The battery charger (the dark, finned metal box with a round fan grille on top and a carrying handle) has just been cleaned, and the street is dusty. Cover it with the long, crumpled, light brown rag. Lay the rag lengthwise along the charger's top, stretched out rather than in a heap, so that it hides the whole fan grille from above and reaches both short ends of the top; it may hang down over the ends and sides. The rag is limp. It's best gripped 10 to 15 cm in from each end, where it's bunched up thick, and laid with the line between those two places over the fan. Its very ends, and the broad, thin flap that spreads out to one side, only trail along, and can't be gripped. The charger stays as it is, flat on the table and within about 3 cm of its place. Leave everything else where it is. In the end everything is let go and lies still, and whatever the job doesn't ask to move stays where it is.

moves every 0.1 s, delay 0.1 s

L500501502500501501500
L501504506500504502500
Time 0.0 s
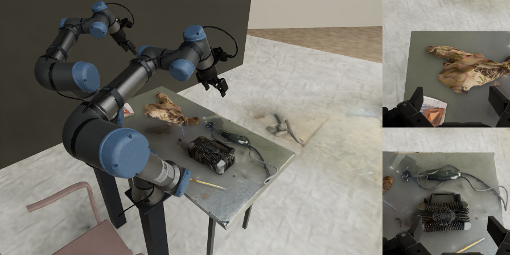C536 R526623486533589531570499429088 L409620610536587534571499429087

L503508513501509505500
L505512521502514507500
L508517527502519510500
L511523532502524511500
L515530536502528512500
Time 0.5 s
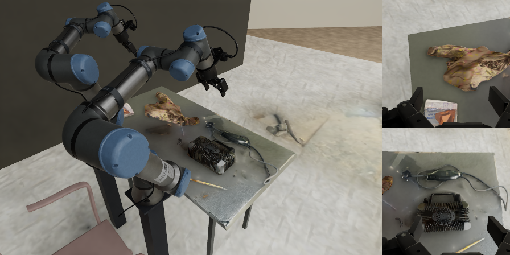C536 R526623486533589531570499429088 L411626619532590528552508415087

L518536539502530513500
L522543540502533514500
L526549539502535515500
L529555538501537514500
L532559536501538514500
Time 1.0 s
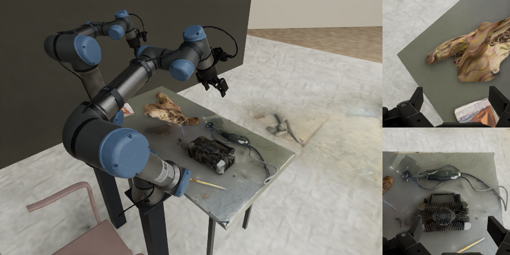C536 R526623486533589531570499429088 L423649638522596514494516401087

L534564532500539513500
L535567527500539512500
L535568522500537511500
L534567518500536511500
L532565512499533510500
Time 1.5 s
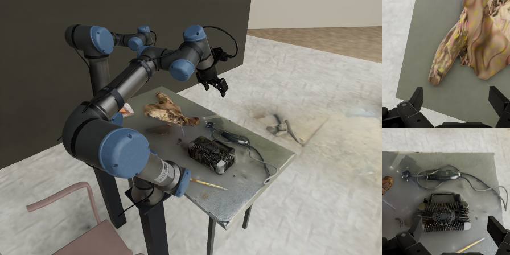C536 R526623486533589531570499429088 L437676648511599505442510419087

L529560509498530509500
L525554505498526507500
L520544503499521505500
L515534501499516504500
L509521500499510502500
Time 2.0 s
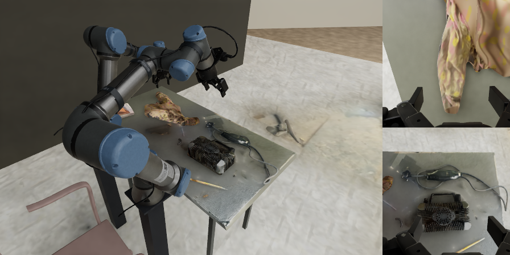C536 R526623486533589531570499429088 L447699650501600500415501447087

L504509501500505501500
L501502501
hold
hold
hold
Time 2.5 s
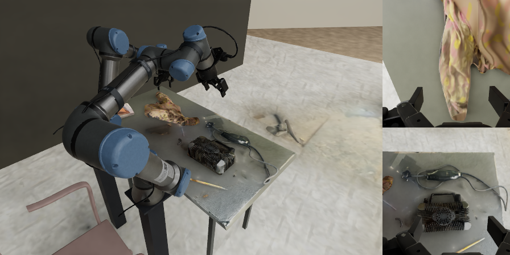C536 R526623486533589531571498429088 L448701651500600500413500451087

R500502506499498500500
R500507522496492500500
R499516546493484500500
R496526571489475501500
R490539590487468501500
R482551604485462501500
R472565611484459501500
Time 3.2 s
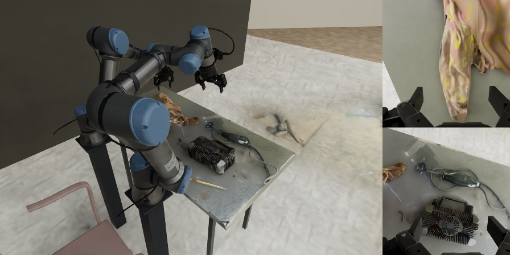C536 R523637517521594526592490463088 L448701651500600500413500451087

R461576611483457502500
R450586607484456502500
R442593597485456503500
R438595583487459503500
R440591567488463503500
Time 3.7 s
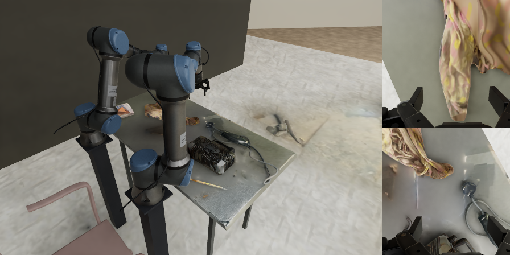C536 R498680566504600508592493537088 L448701651500600500413500451087

R445579550490469503500
R456563535492476502500
R472540520495485502500
R488518509498493501500
R497504503
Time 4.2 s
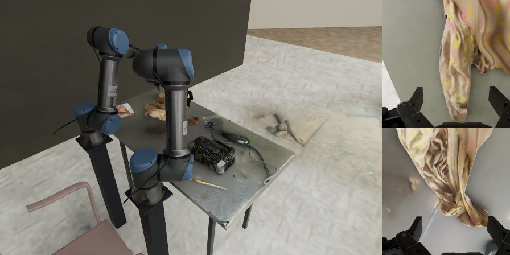C536 R483701578500600499578500562088 L448701651500600500413500451087

hold
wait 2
R498506500 L499505500
R498512499 L499511501
R497517498 L499515502500499500500
R499512497 L499510502
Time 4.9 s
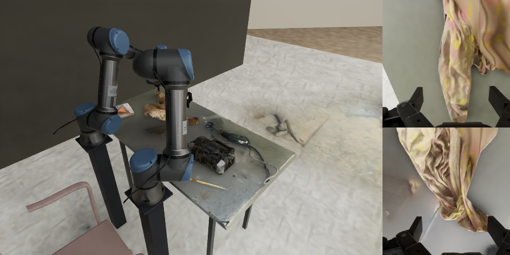C536 R482704578500600500578500563088 L448705651500600500413500451087

R498511498500501500493 L499509501500499500493
R499512497500501500493 L498509501500499500493
R498515497500501500493 L498512502500499500494
R499513497 L499510502
R499511498 L499509501
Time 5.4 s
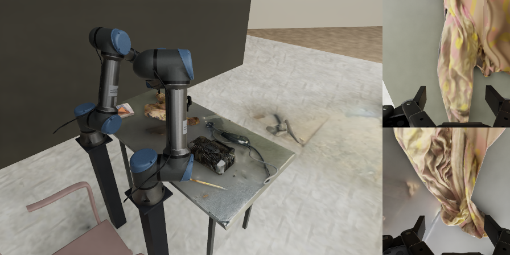C536 R482709577500600500579500562081 L448709652500600500413500450080

R499510498 L499508501
R499510498 L499508501
R499510498 L500508501
R500509499 L499507500
R500508499 L499506500
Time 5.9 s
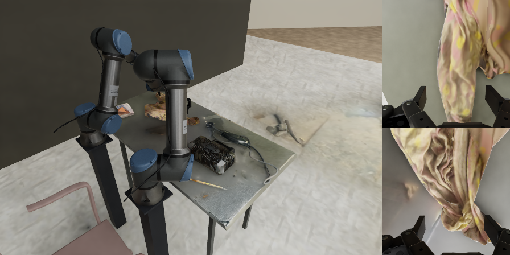C536 R481713577500600500579500562081 L448712652500600500414500450080

R500506499 L499504501
R500506498500500500493 L500504501499500500493
R500506498500500500493 L500504501499499500493
R500506498500500500493 L500504501500499500494
R500505499 L500503501
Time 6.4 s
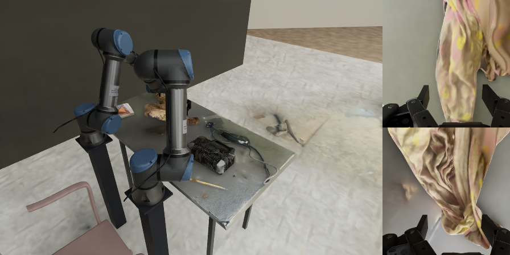C536 R481715577500600501579500562074 L448714652500600500414500449073

R500505499 L500503500
R500505499 L500503500
R499504499 L500503500
R499504498 L500502500
R500504498 L499502500
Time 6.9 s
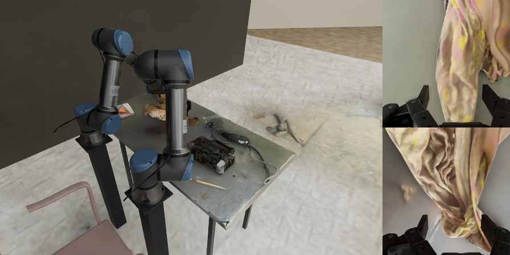C536 R481716577500600501578500562074 L448716652500600500414500449073

R500504498 L499502500
R500504499 L500503501
R500504499 L500503501
R500504499 L500503501
R500504499 L500502501
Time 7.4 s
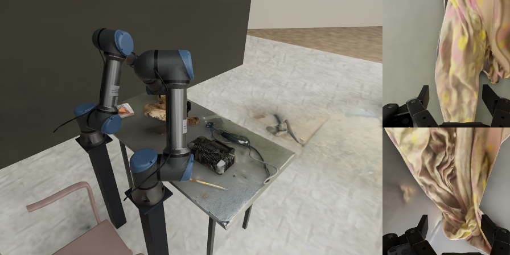C536 R481718577500600501578500562074 L448717652500600500414500449073

R500504498 L500502500
R500504498 L499502500
R500503498
R500502499
hold
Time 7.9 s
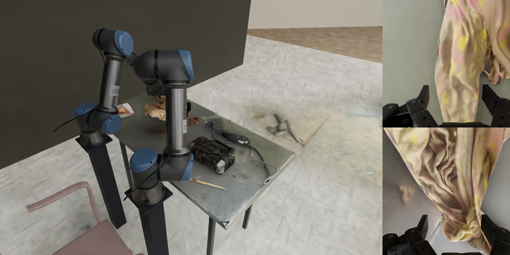C536 R481719577500600500579500562074 L447718652500600500414500449073

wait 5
R500502500 L501502500
R500504501 L501504500
R500505501 L501506500
R500504501 L500505500
R500503501 L500505499
R500504500 L500504499
R500504500 L501504499
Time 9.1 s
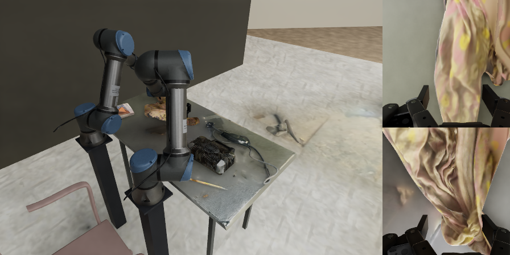C536 R481721577500600500579500562074 L447720652500600500414500449073

R500503500 L501504500
R500502500 L501503500
R500502500 L500503500
R500502500 L500503499
R500503501 L500503499
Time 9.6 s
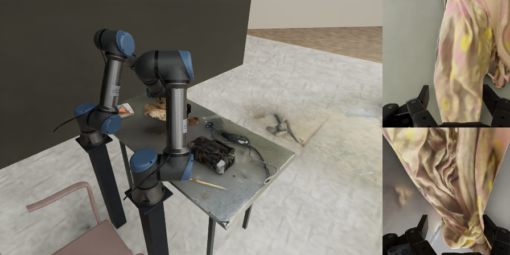C536 R481722577500600500579500562074 L448722652500600500414500449073

R500502501 L500503500
R500503501 L500503500
R499502501 L501503500
R499502501 L500502500
R500502500 L501502500
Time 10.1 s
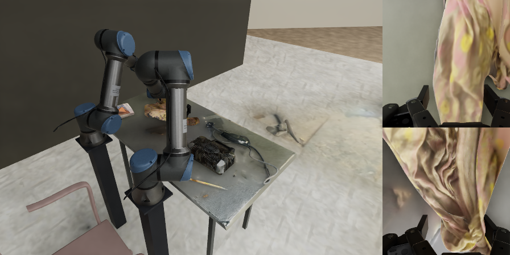C536 R481723577500600500579500562074 L448723652500600500414500449073

R500502500 L501502500
L500502500
R500500500500500500460 L500501500500500500460
R500500500500500500460 L500500499500500500460
R500500500500500500460 L500500499500500500460
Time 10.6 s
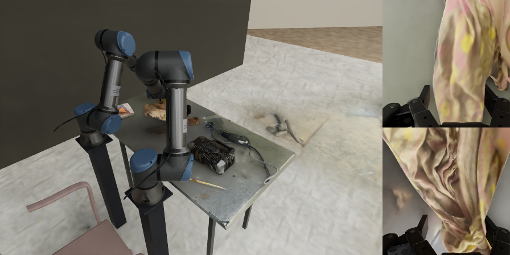C536 R481724577500600500579500562057 L448723652500600500414500449049

R500500500500500500460 L500500500500500500460
R500500500500500500460 L501500500500500500460
R500500500500500500460 L501500500500500500460
R500500500500500500460 L501500500500500500460
hold
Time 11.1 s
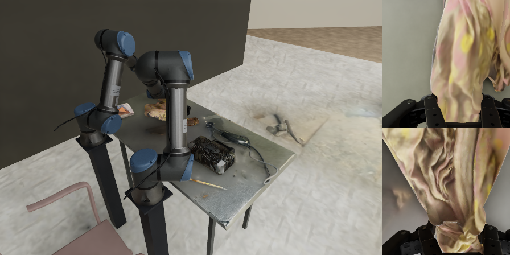C536 R481724577500600500579500562053 L448723652500600500414500449044

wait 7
R500494500 L500494499
R500489500 L500488498
R502478497 L502477494
R504470495 L503470490
R508462487500499500490 L505464482500498500490
R511460481500498500490 L506461476
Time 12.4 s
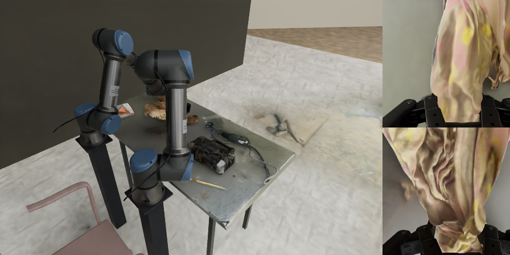C536 R482715575500600500578500562053 L449714648500600500414500449044

R514458474500497500490 L507459469500497500490
R516460470501497500490 L507459465501497500490
R515464471501497500490 L507464466501497500490
R514470475 L507470470500497500490
R508482485 L504483483
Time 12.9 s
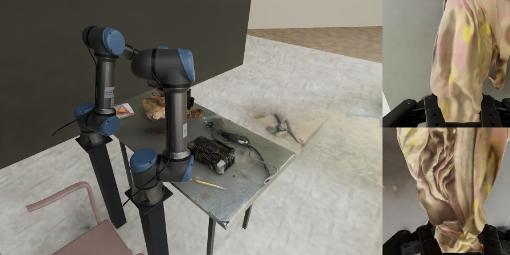C536 R489698562500600500575500566053 L452697633500600499417499444044

R504492494 L501492493
L499498500
hold
hold
hold
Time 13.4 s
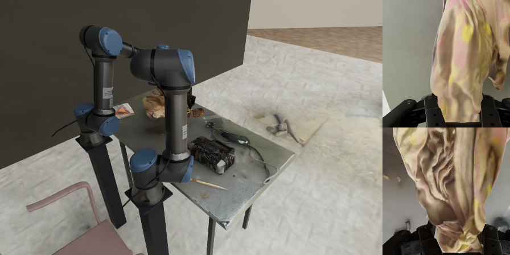C536 R489697561500600500575500566053 L452696632500600499417499444044

hold
hold
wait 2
R503495495500499500490 L502496494
R506492489 L503493488500499500490
R510485479500497500490 L505486477500498500490
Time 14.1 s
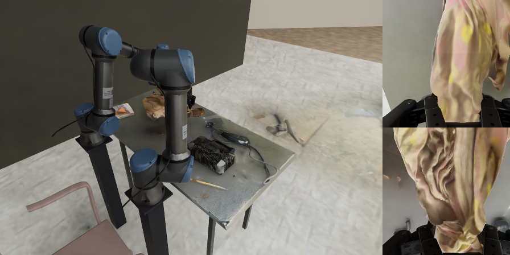C536 R490695559500600500575500566053 L453694629500600500418500443044

R513483473500497500490 L506483470500497500490
R517476465500496500490 L508476460500496500490
R520474461499496500490 L510473455500496500490
R521471457499495500490 L510470452500495500490
R521472457500495500490 L511471452500495500490
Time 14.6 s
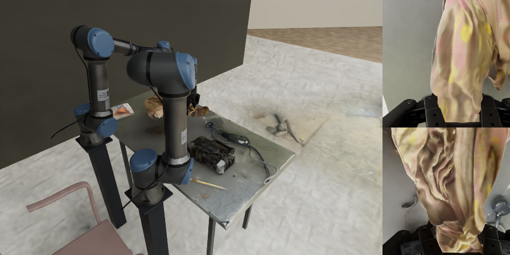C536 R498685545500600500571500571053 L457684613500600500421500439044

R521471457500495500490 L510471451500495500490
R521471458500496500490 L511471451500496500490
R521471458500496500490 L510470451500496500490
R521471458500496500490 L511470452500495500490
R521471457500495500490 L511469452500495500490
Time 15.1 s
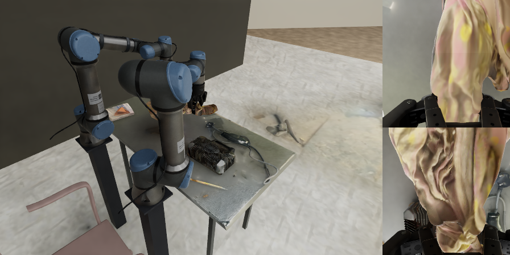C536 R507671526500600500566500575053 L461671591500600500425500434044

R521471458500495500490 L511470452500495500490
R521469459500495500490 L511469452500495500490
R520470460500495500490 L511469451500495500490
R520469460500495500490 L511469451500496500490
R520470459500495500490 L511470451500496500490
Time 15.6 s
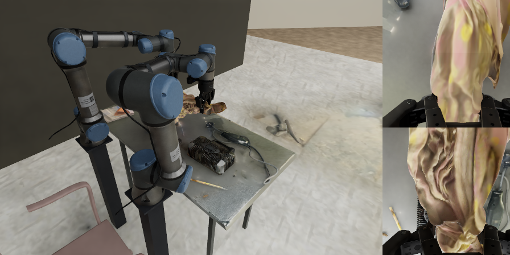C536 R517658507500600500559500580053 L466657569500600499430500428044

R521470459500496500490 L511469451500495500490
R521470459500496500490 L512469451501495500490
R521470460500496499490 L511469451501495500490
R520469459500495500490 L511470451500496500490
R520469459500495500490 L511470451500495500490
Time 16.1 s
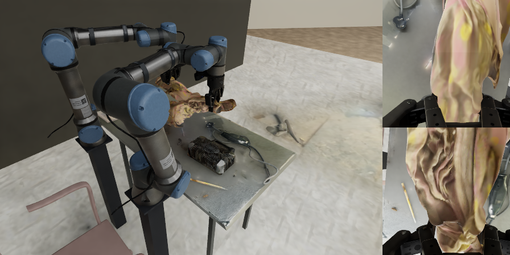C536 R526644489500600500554500584053 L471643547500600500436500423044

R520469459500495500490 L512470451500495500490
R518472464500496500490 L511473455500495500490
R517475467500496500490 L510476460500496500490
R513481475 L508482469
R510486480500498500490 L506485476500498501490
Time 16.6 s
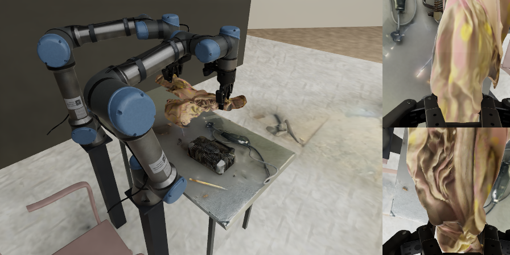C536 R534632473500600500548500588053 L476631527501600500441500419044

R505493490 L503493488
R502497495 L502497495
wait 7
R501506498 L500506498
R502511496 L501511496
R503516494 L501516494
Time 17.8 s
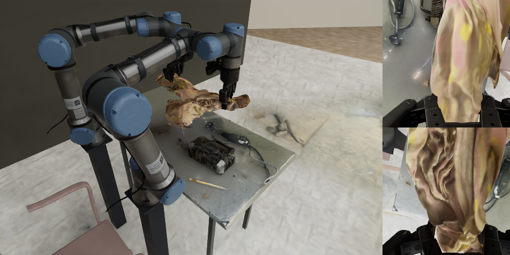C536 R536632470500600500548500588053 L477631523499600500442500419044

R502514494 L501513495
R502514494 L501514495
R502514494 L502514496
R503516493 L502516495
R502514494 L501514496
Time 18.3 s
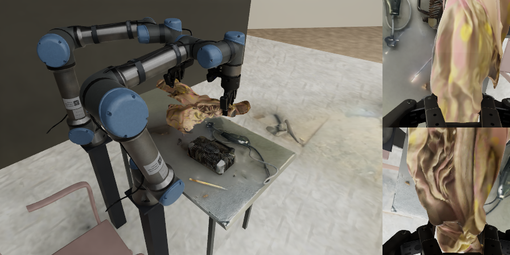C536 R537638467500600500548500588053 L478637521500600500442500419044

R502514494 L501514495
R502514494 L501515495
R503516493 L502516494
R502514494 L501514495
R502515495 L501514495
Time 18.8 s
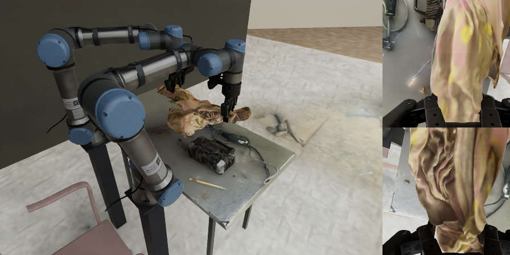C536 R538644465500600500548500588053 L478644519500600500442500419044

R502515494 L501515495
R503516493 L502516495
R502514494 L502514496
R502514495 L501514496
R502515495 L501515495
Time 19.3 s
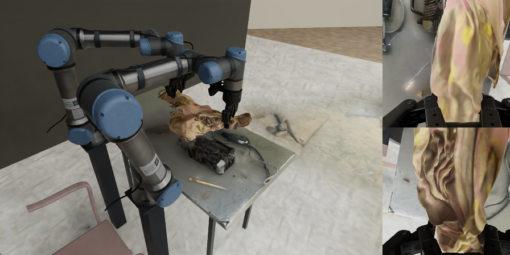C536 R539651462500600500548500588053 L479650517500600500442500419044

R502516494 L501517494
R502515495 L502515495
R501515495 L501515496
R502516495 L501515496
R501517495 L501517496
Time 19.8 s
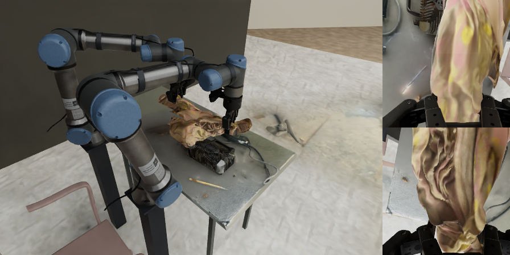C536 R540658460500600500548500588053 L480657514500600500442500419044

R502515496 L502514496
R501515497 L501515497
R501516497 L501515497
R500518497 L500517497
R501516497 L500515498
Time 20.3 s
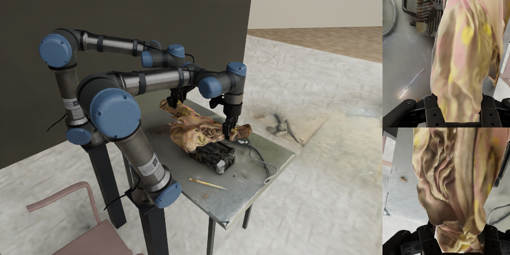C536 R540663459500600500548500588053 L480663513500600500442500419044

R501516498 L500515499
R501516499 L500516499
R500518499 L500517499
R500516499 L500516499
R501516500 L501515501
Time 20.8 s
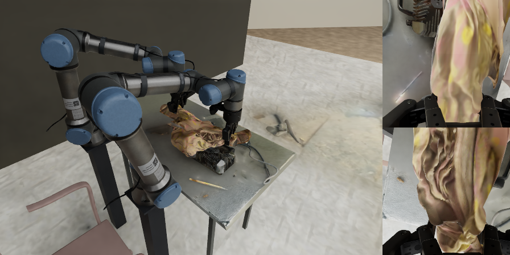C536 R540670458500600500548500588053 L480670513500600500442500419044

R502516501 L502516502
R502517502 L502517503
R502515502 L502515503
R503515503 L502514504
R504515504 L503514504
